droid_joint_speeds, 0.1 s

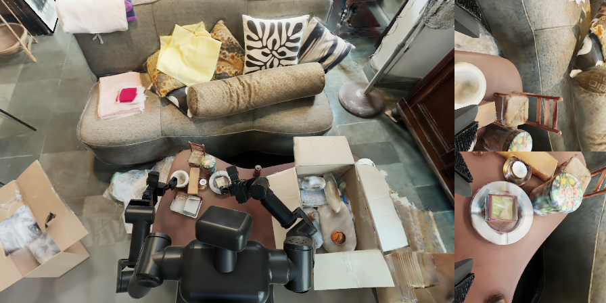R joints -28 -21 43 -104 -84 61 -63, 430 -15 174, 47 18 -86, 36 -93 0, 79. L joints 16 24 15 -123 20 50 -12, 461 349 215, 80 -11 -59, -16 -99 -3, 82. Camera -32 -10 1491, 45 2 -89, 3 -100 0

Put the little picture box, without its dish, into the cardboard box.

[-0.05, 0.14, 0.10, 0.22, 0.15, -0.07, 0.12, 0.05, 0.00, 0.00, 0.00, 0.00, 0.00, 0.00, 0.00, 0.00]
